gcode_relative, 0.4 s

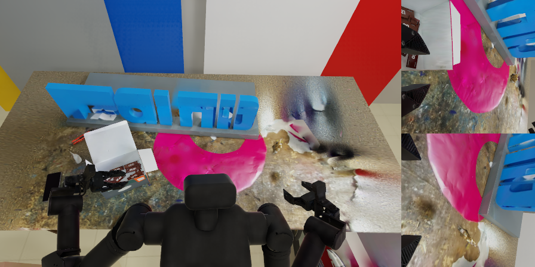R 266 -444 160, 75 31 -59, 38 -93 -1, 103. L 297 391 152, 34 -78 -52, -92 -39 -1, 45. Camera -156 29 1258, 55 -2 -83, 0 -100 2

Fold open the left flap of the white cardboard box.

T2 G91 G1 X-5.5 Y10.1 Z-19.4 A0.1 B0.4 C0.0 S44.8
